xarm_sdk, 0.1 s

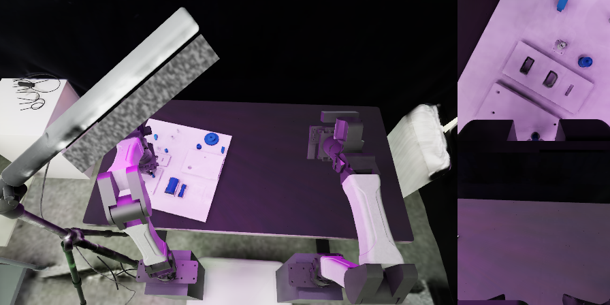R 343 -243 239, 75 2 -66, 2 -100 0, 73. L 343 352 44, 23 8 -97, 29 -96 -1, 10. Camera -105 27 998, 50 3 -87, 3 -100 -2
right.set_servo_cartesian([343.4, -243.5, 239.1, -179.9, -48.9, 1.1])
right.set_gripper_position(842)
left.set_servo_cartesian([343.4, 351.9, 44.1, -179.5, -14.3, 17.0])
left.set_gripper_position(111)

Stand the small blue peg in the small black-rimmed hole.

left.set_servo_cartesian([345.9, 352.8, 41.8, -179.5, -15.6, 16.6])
left.set_gripper_position(0)
